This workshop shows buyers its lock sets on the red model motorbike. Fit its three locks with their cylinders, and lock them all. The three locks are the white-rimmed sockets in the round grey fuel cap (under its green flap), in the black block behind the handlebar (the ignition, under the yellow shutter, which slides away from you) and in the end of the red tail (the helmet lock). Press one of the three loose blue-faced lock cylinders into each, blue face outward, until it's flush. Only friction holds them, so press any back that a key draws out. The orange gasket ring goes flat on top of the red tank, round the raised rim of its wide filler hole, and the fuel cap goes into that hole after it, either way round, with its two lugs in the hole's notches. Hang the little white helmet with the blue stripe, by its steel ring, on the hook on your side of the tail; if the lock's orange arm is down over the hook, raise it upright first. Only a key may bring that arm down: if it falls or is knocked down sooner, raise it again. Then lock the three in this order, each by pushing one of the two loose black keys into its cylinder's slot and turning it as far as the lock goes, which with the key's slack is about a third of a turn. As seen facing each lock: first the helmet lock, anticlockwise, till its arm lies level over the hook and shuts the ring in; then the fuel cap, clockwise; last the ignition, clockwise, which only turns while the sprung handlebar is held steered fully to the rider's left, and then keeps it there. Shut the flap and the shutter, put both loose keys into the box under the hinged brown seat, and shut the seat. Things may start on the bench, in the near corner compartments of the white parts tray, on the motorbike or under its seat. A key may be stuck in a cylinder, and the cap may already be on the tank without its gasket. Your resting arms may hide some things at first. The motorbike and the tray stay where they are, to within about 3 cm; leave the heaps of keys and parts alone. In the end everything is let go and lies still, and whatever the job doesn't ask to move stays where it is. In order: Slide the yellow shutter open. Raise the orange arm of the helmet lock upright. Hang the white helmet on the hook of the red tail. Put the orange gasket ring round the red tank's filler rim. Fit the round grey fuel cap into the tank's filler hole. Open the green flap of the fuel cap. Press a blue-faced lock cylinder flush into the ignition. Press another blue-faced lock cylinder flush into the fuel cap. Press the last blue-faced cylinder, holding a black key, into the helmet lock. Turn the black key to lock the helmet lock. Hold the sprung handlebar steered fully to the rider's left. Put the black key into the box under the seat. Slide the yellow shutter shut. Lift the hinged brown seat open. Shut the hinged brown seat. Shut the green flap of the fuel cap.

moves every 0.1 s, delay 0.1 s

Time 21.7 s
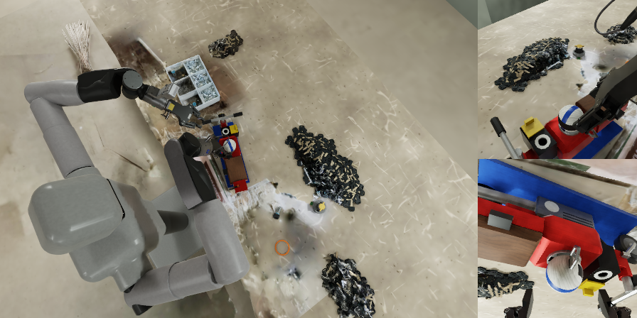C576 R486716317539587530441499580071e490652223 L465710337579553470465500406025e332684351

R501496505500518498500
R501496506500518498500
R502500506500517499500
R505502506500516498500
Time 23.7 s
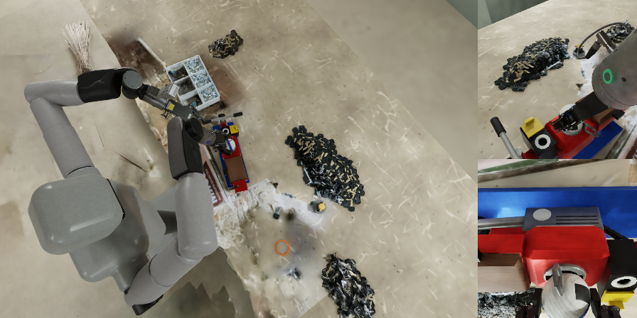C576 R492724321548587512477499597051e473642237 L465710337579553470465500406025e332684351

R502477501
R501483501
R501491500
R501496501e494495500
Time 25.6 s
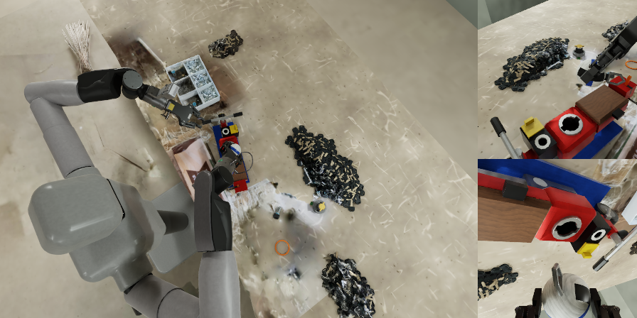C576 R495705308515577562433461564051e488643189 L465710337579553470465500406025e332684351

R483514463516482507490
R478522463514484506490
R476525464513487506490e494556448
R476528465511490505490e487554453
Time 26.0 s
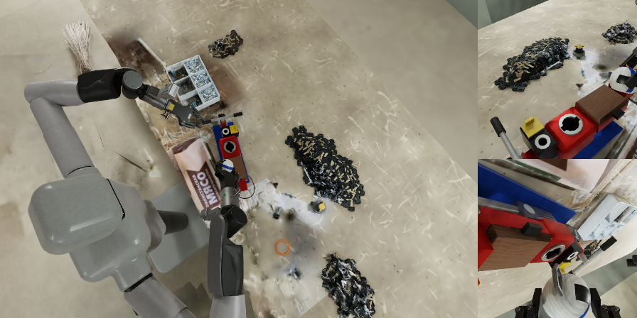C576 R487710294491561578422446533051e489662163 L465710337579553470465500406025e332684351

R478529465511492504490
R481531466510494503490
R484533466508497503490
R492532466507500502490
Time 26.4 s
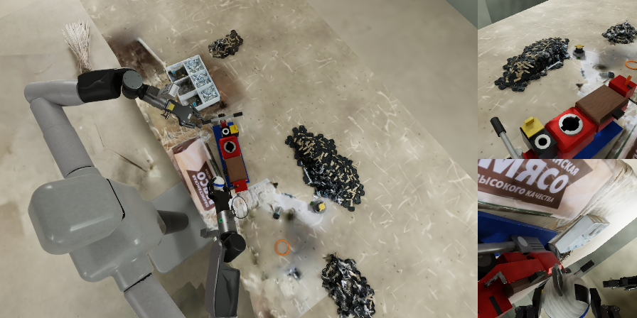C576 R479722281479549585420442514051e480680146 L465710337579553470465500406025e332684351

R498531466507502501490
R507525474505504500490
R512520481504505501490
R515515492502503501490
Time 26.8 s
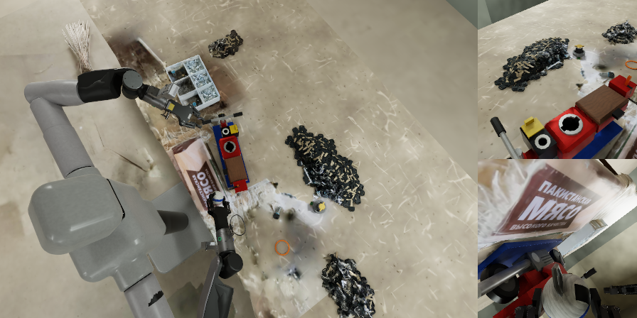C576 R479733269481541589419442510051e468690136 L465710337579553470465500406025e332684351

R516515499e509492505
R509508502
R501505500
hold
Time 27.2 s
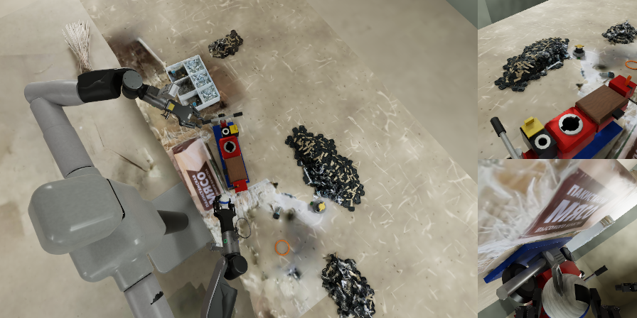C576 R484737268483540590420441511051e468689136 L465710337579553470465500406025e332684351

hold
hold
R499500500499503507490
R497500500498506514490
R496502500497508521490
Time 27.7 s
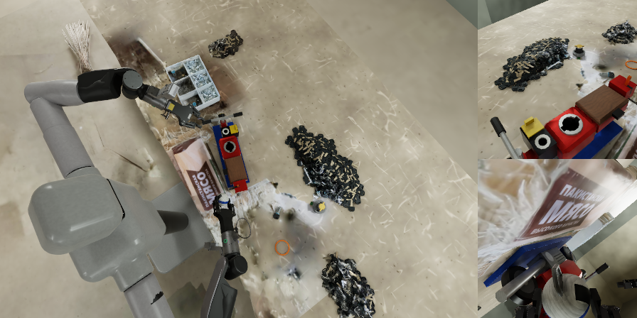C576 R484737268483540590425435514051e468689136 L465710337579553470465500406025e332684351

R494502500496510526490
R495503500495510527490
R494502500495510527490
R494502499495510527490
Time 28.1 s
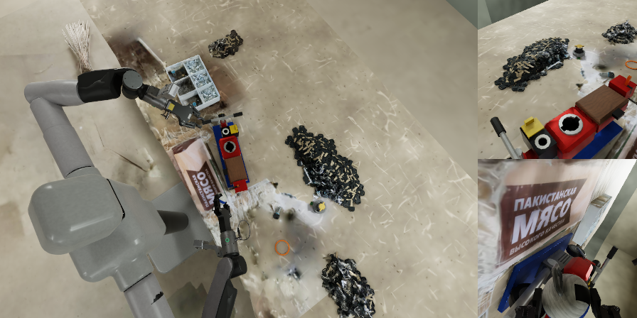C576 R482736269482537591458413527051e468689136 L465710337579553470465500406025e332684351

R493501499496509528490
R493500499496509528490
R495500499495509528490
R496498499496509527490
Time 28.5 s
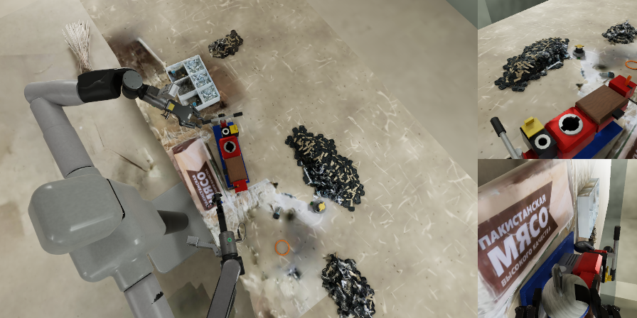C576 R479736269480534592501406535051e468688136 L465710337579553470465500406025e332684351

R497498499496509527490
R499497499496510528490
R500497500496510528490
R501497499495509528490e501494500
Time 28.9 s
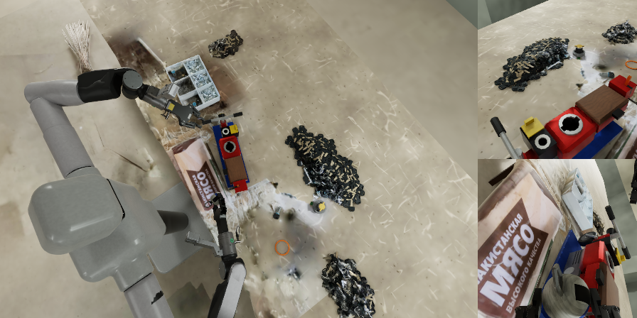C576 R479734269479530593544418536051e468688136 L465710337579553470465500406025e332684351

R501498499495509528490e501494500
R501502498494508528490
R501501498494508528490
R503499499494508527490
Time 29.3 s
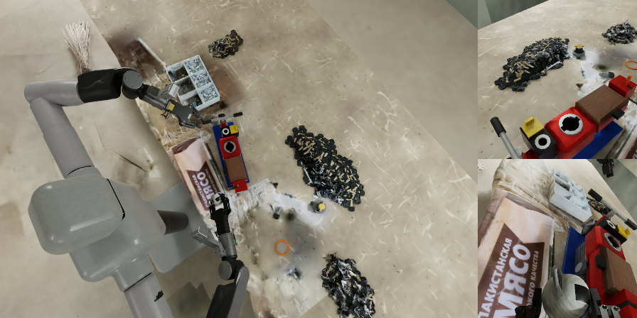C576 R480733269479528594578447533051e467687136 L465710337579553470465500406025e332684351

R502500499493507527490
R502500499493507527490
R502500499492506527490
R500501499491505527490
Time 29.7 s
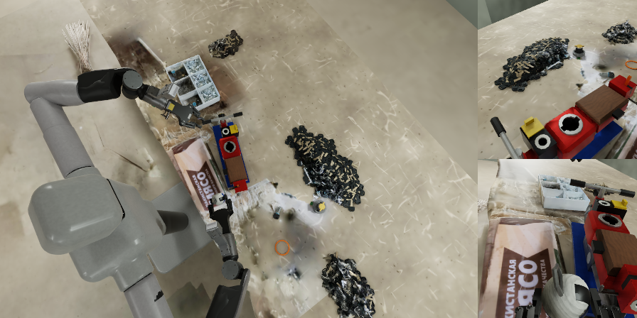C576 R480733268478528593596488526051e468687136 L465710337579553470465500406025e332684351

R500501499491504527490
R498501500489503526490
R499502500487503525490
R498501501486502524490
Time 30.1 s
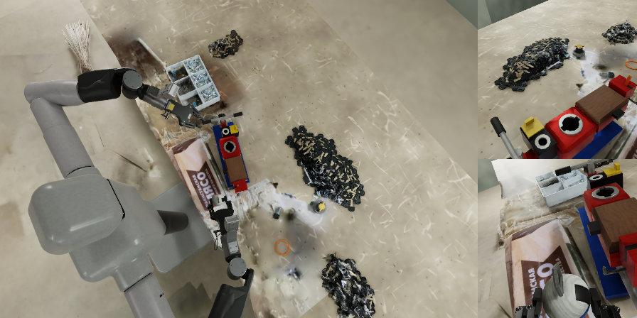C576 R480734268471533590593532518051e470687137 L465710337579553470465500406025e332684351

R499503501484501523490
R501504502480500520490
R503506503478499517490
R505505508477498511490
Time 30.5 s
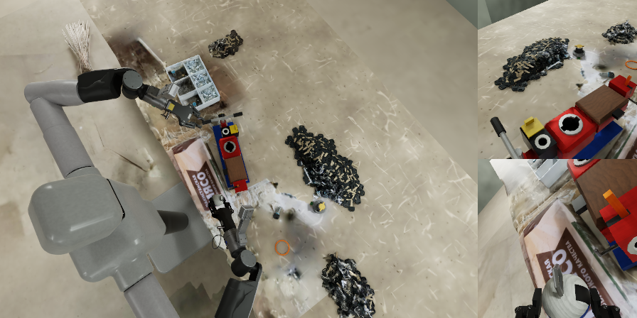C576 R479737267460544580576565503051e477686143 L465710337579553470465500406025e332684351

R507505511476497507490
R506501511483497503490e526499530
R505500511489498500490e518502523
R501502506494499501490
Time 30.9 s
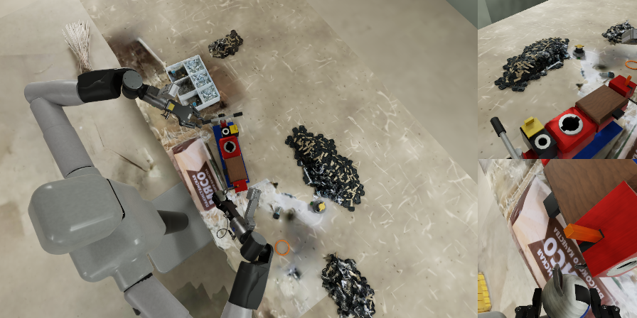C576 R481738271453561563570570484051e487683153 L465710337579553470465500406025e332684351

R499501502
hold
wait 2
R501504500
R502509499
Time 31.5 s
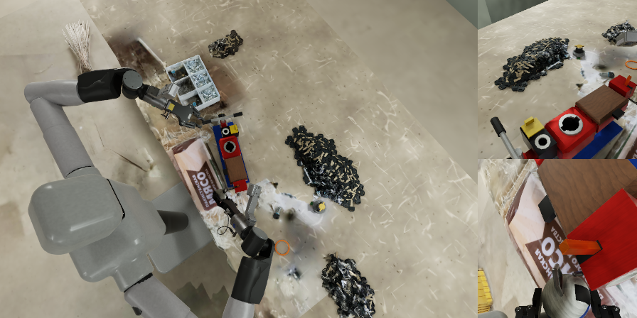C576 R481739271452563561569570482051e490684156 L465710337579553470465500406025e332684351

R504510500
R505509501
R503506501
R502506501
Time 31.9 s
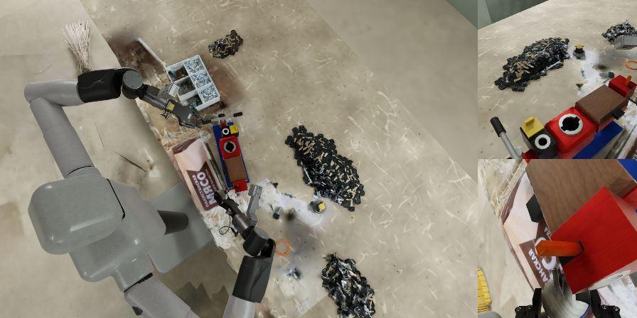C576 R483742271452563561569570482051e490684157 L465710337579553470465500406025e332684351

R503506501
R504506501
R502506500
R500507499
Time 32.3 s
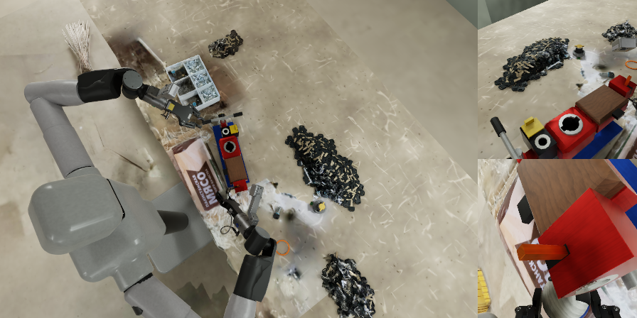C576 R484744272452563561570570482051e491685157 L465710337579553470465500406025e332684351

R499506499
R500503499
hold
hold
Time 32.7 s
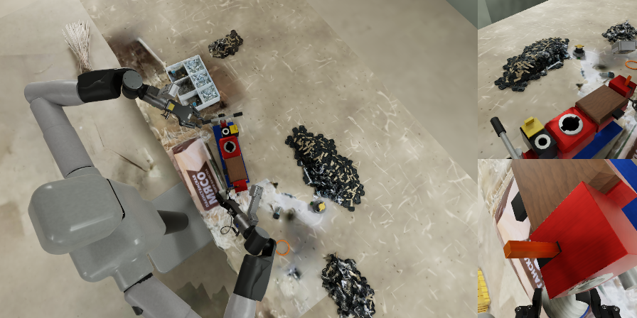C576 R483746271452563561569570482051e491685158 L465710337579553470465500406025e332684351

hold
R500501500500500500519
R500501500500500500519
R500501500500500500517
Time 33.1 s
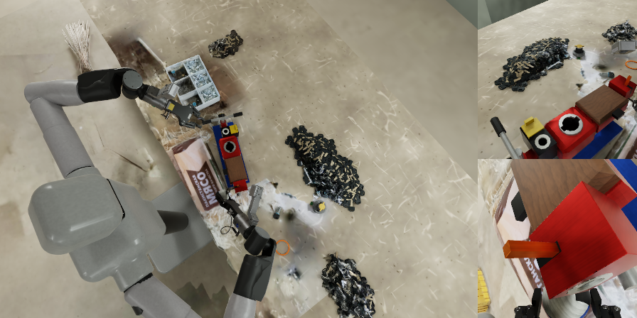C576 R483746271452563561569570482059e491685158 L465710337579553470465500406025e332684351

hold
hold
hold
hold
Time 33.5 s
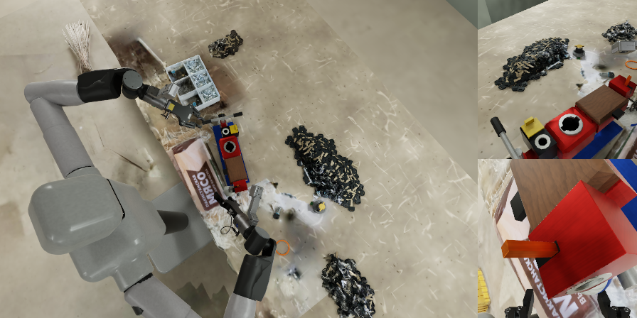C576 R483746271452563561569570482069e490685157 L465710337579553470465500406025e332684351

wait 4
R503492494
R505484488
R510478484
R511476482
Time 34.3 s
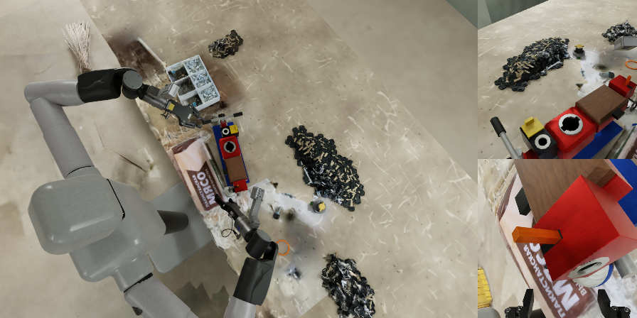C576 R484743268451563560569570482069e489685155 L465710337579553470465500406025e332684351

R518484480500500496500
R524493480498500492500
R532500474496500489500
R539502469495499487500
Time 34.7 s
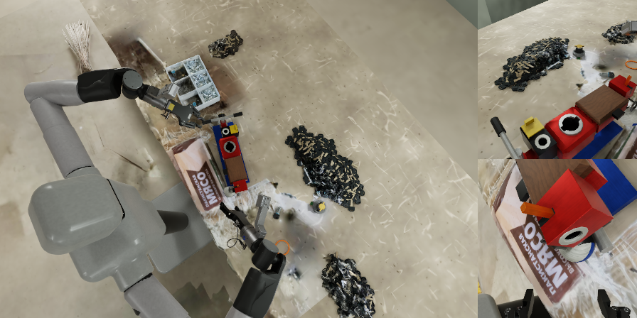C576 R492739259455569558574564481069e485684151 L465710337579553470465500406025e332684351

R543503467495499486500
R543503468495499486500
R542503468495499486500
R543504467495499486500
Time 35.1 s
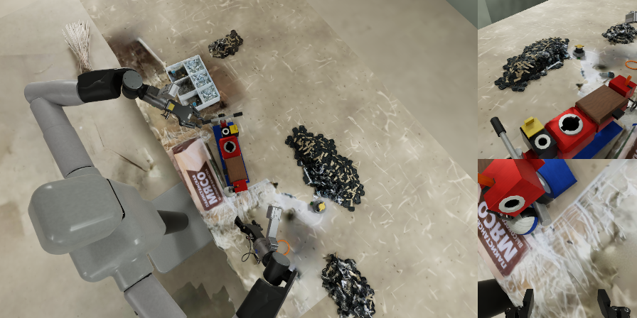C576 R509742245469581550586546479069e483683148 L465710337579553470465500406025e332684351

R546505464495499485500
R548505462494499484500
R548505462494499484500
R546505463495499485500
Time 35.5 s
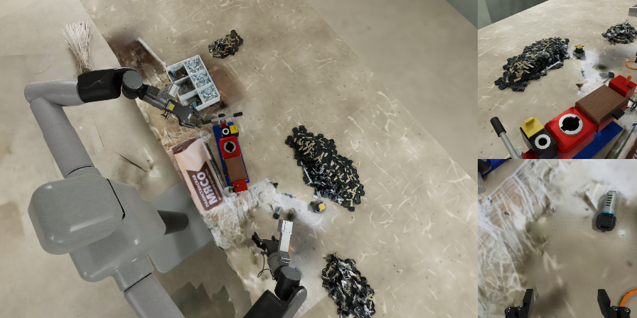C576 R528745229488590541595522479069e480683145 L465710337579553470465500406025e332684351

R539504469496500487500
R532503474496500489500
R522502482497500492500
R515501487498500495500
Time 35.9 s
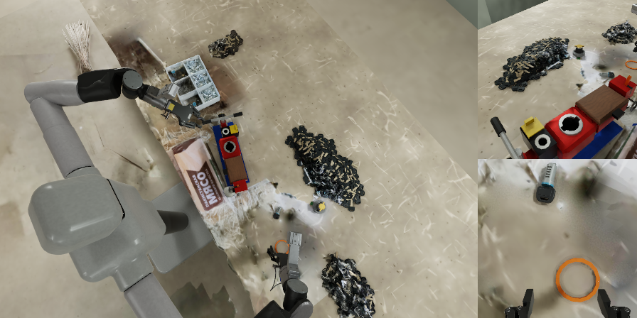C576 R543747217504594534598504479069e479684144 L465710337579553470465500406025e332684351

R508500494
R503499498
hold
hold
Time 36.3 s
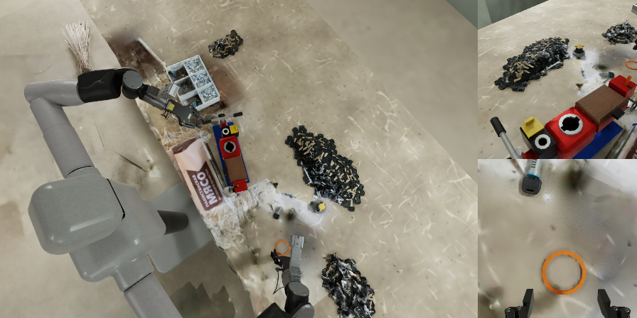C576 R546747214507594533598500480069e478684144 L465710337579553470465500406025e332684351

R501506504
R501514507
R500521508
R500523508
R499520505
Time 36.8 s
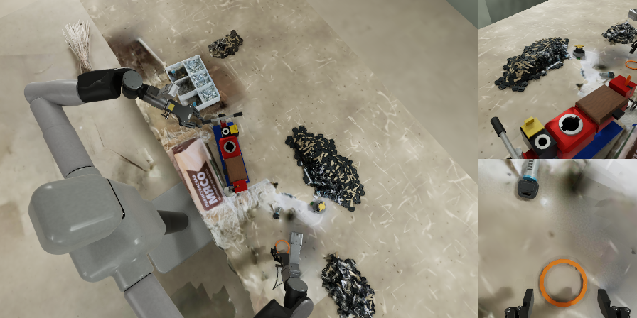C576 R547753217507594533598500479069e479684145 L465710337579553470465500406025e332684351

R499516503
R500513502
R500512502
R499508501
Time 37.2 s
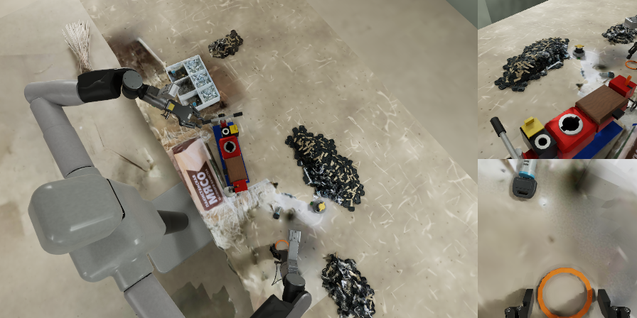C576 R547759218507594533598500479069e481684146 L465710337579553470465500406025e332684351

R499503501
hold
hold
R499501500500500500494
R499501500500500500494
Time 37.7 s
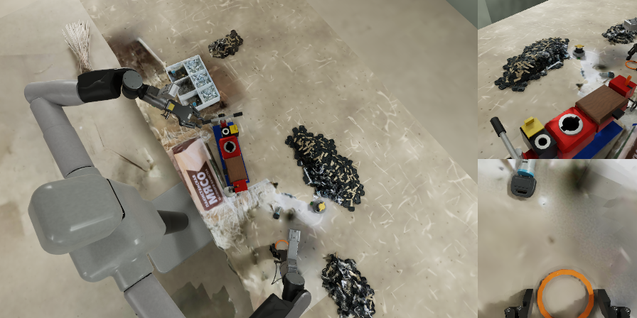C576 R547760219507594533598500479069e481684146 L465710337579553470465500406025e332684351

R499501500500500501488
R499501500500500501488
R499501500500500500488
R498501500500500500488
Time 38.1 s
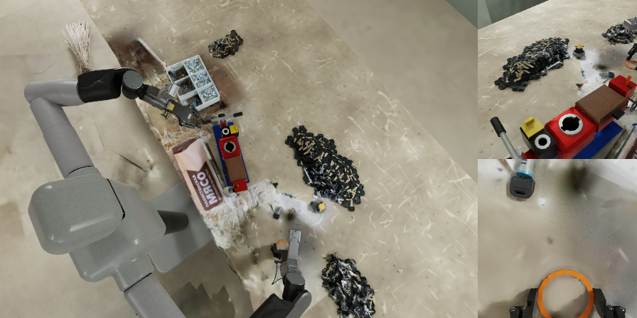C576 R547760219507594533598500479061e481684146 L465710337579553470465500406025e332684351

R498502500500500501494
R499502500500500501494
R499494499500500500494
R499486499500500500504
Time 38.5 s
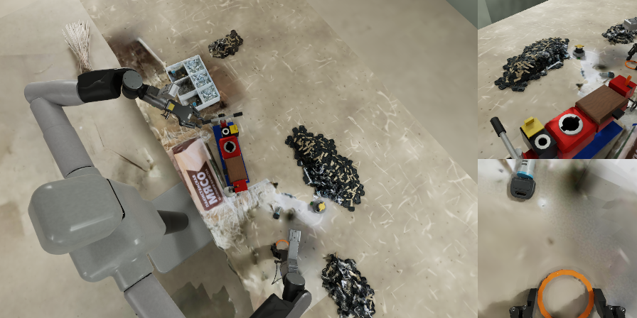C576 R547760219507594533598500479061e481684146 L465710337579553470465500406025e332684351

R500477501
R502472501
R502476501
R502482501
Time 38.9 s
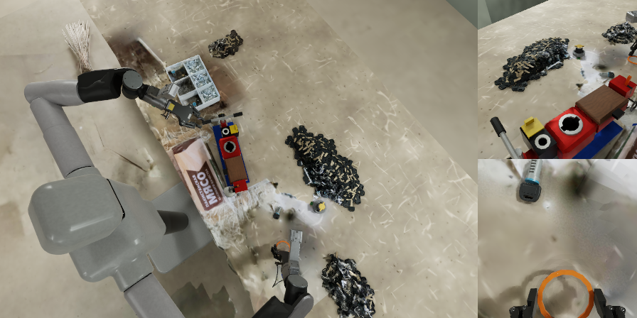C576 R546752218506594533598501479061e481683146 L465710337579553470465500406025e332684351

R501491501
R501496501
R500498500
hold
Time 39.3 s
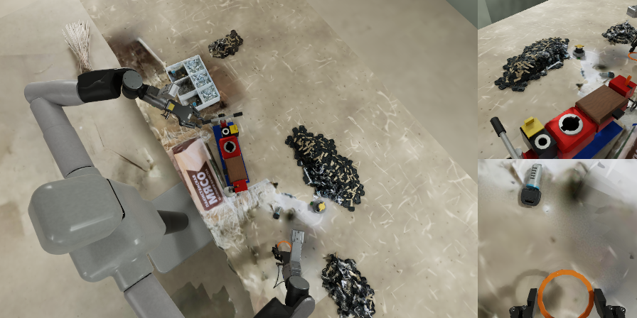C576 R547749219507594533598500479061e481683146 L465710337579553470465500406025e332684350

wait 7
R497495511499498500500 L493508499500502499500
R494491521499497501500 L487516499500504499500
R489482541498493501500 L477530499498506499500
R486476553498491501500 L471538499498508499500
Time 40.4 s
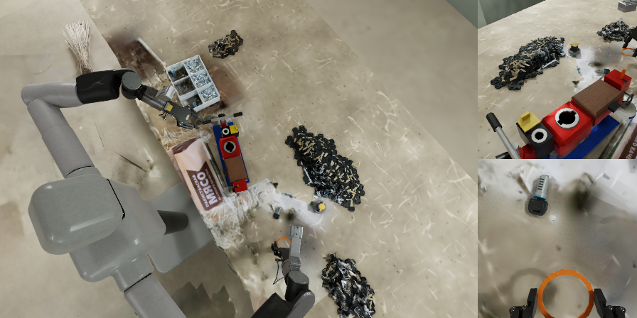C576 R545746224505595532598501482061e483682149 L462714336579551466460501408025e329684349

R482471562498489501500 L471539504497509499500
R479471562498489501500 L475532508497510498500
R476470562498489501500 L486524514497509499500
R473470561498489501500 L496518516497510499500
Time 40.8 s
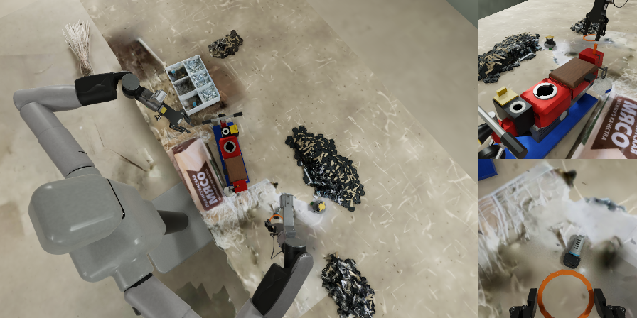C576 R537735247498596530600504495061e493675163 L451727338574548453447500415025e325685346

R470471560499488500500 L512513514498511497500
R467473559499488500500 L524512513498511497500
R464477558500489500500 L531511508498511498500
R462479558500489499500 L535511505499509498500
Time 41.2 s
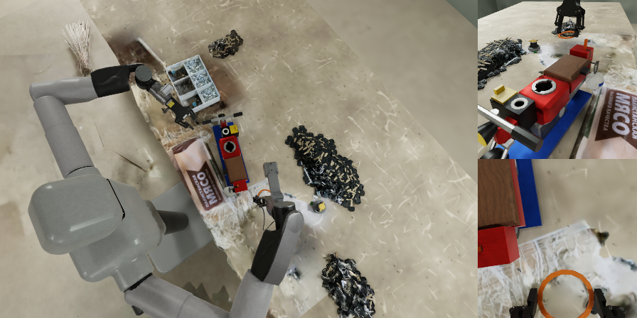C576 R524724271492596527599505511061e498667181 L457731343568543440434500425025e336686353

R459485557501489499500 L528509502499506499500
R457489558502489499500 L520507501499504500500e525511508
R457497558503489499500e497492547 L510504501e512509503
R456503558503490499500e495496548 L504501499
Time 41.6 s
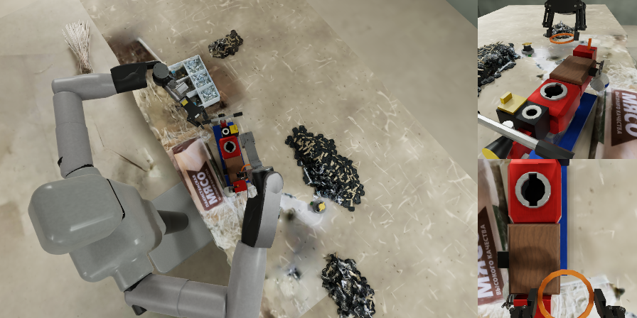C576 R508718295489595528597503526061e499663199 L467734344563541434428500431025e350688358

R462507552502492498500
R464510549502493499500
R473514537502495500500
R479516527502496501500
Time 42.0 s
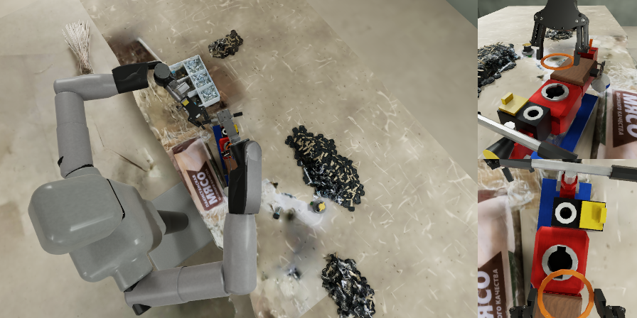C576 R494720316489594531593499536061e498663215 L467734344563541434428500431025e350689358

R490518514
R495519505e499501505
R498512501e499497501
R501504499
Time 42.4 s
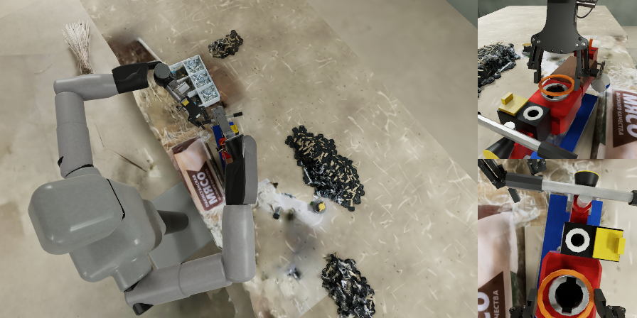C576 R490727321487594532593500538061e497666220 L467734344563541434428500431025e350689358

hold
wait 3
R502501501
R504502500499500499500
R504505500
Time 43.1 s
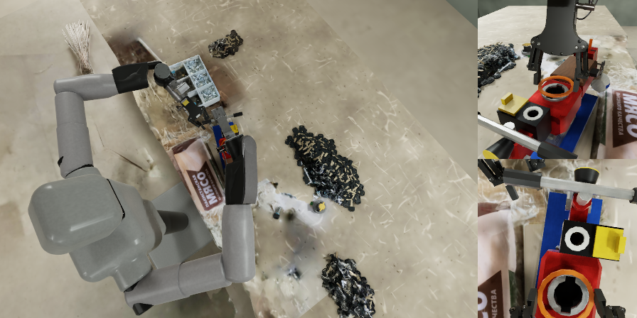C576 R491727321487594532592500538061e497666220 L467734344563541434428500431025e351689358

R502506500
R501506500e498492500
R500507500e497490500
R503506499
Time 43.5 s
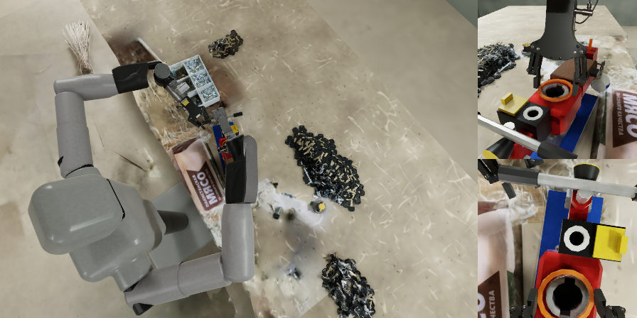C576 R491729321487594531592500538061e497665220 L467734344563541434428500431025e351689358

R501505499
R500503499
R500502500
hold
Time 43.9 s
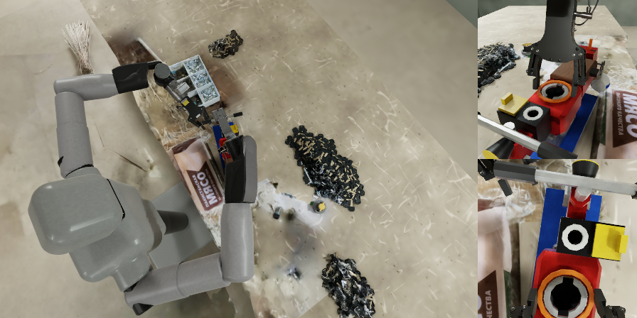C576 R491730321488594531592499538061e496664220 L467734344563541434428500431025e351689358

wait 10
R500500500501500500500
hold
Re499496499
Re499495499
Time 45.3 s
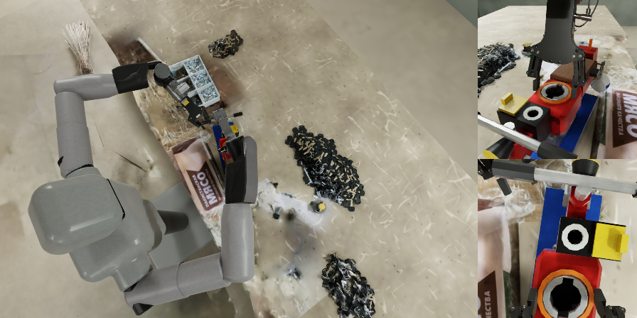C576 R491731321488594532592499538061e496664220 L467734344563541434428500431025e351689358

hold
hold
hold
R500499500500499500514
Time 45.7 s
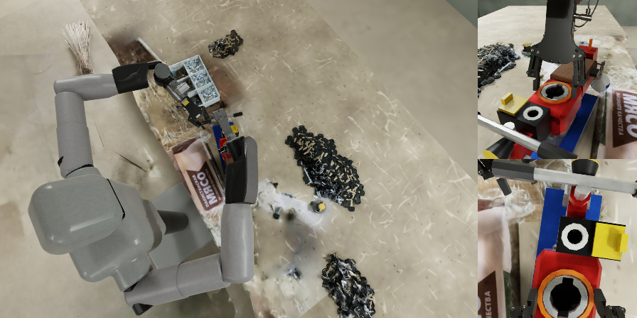C576 R491731321487594532592499538061e496663220 L467734344563541434428500431025e351689358

R500500500500500500509
R500500500500500500506
hold
hold
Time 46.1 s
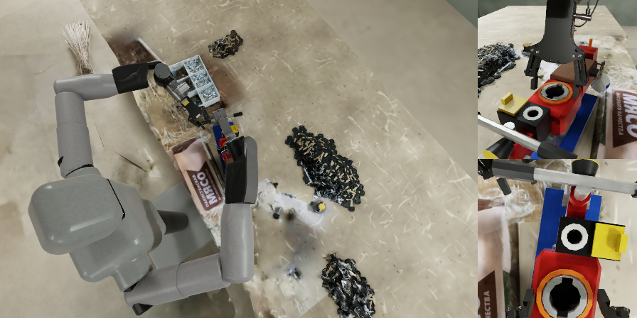C576 R491731321487594532592499538069e496663220 L467734344563541434428500431025e351689358

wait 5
R502491498
R503483496
R514481491502504499487
R523485485502507499487
